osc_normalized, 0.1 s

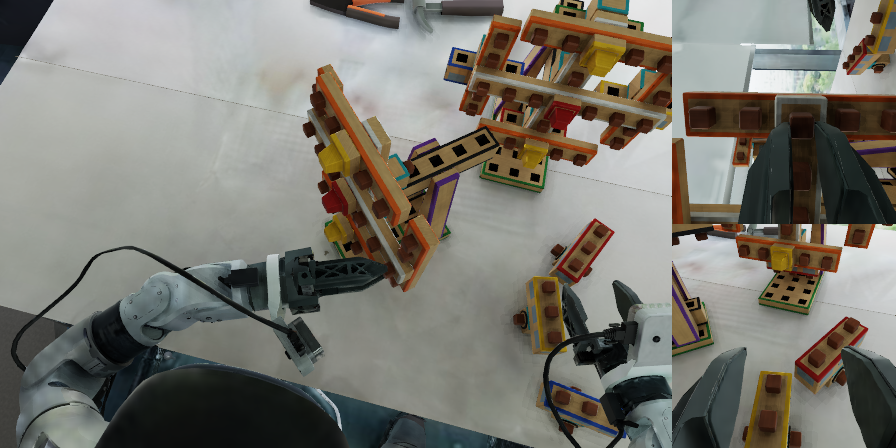R 296 -282 142, 91 28 -32, 29 -96 -1, 55. L 244 -38 190, 35 -94 2, 2 -1 -100, 13. Camera 90 -33 687, 37 9 -92, 24 -97 0

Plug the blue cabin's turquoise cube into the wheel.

[-0.028, -0.007, -0.008, -0.050, 0.025, 0.053, -0.36, 0.000, 0.000, 0.000, 0.000, 0.000, 0.000, 1.00]
